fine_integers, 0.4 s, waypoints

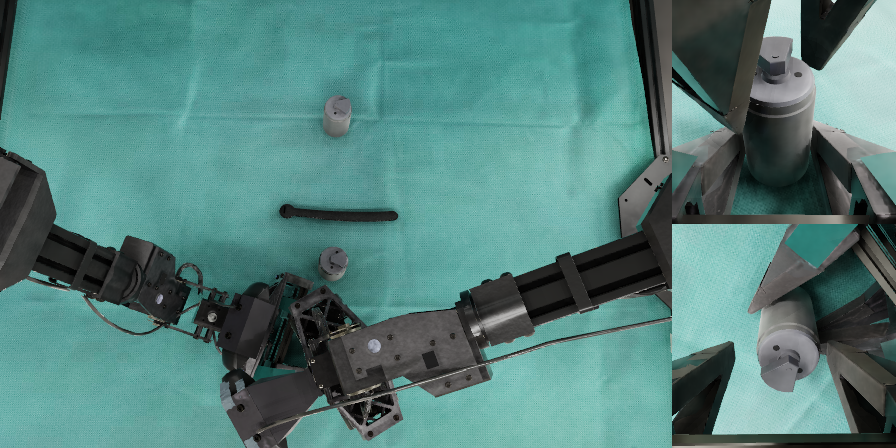R -161 -12 57, 0 1 -100, 86 51 1, 51. L -159 -8 19, -31 -92 -23, -95 32 1, 32. Camera -167 30 794, 22 -5 -98, 1 -100 5
-16118,-1198,5716,-15567,-27287,-117,5146,-15860,-818,1917,11110,-15348,8687,3242

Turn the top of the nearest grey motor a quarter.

-15983,-729,7205,-15570,-26998,-434,5040,-15839,-1014,2469,11024,-15273,8765,2770
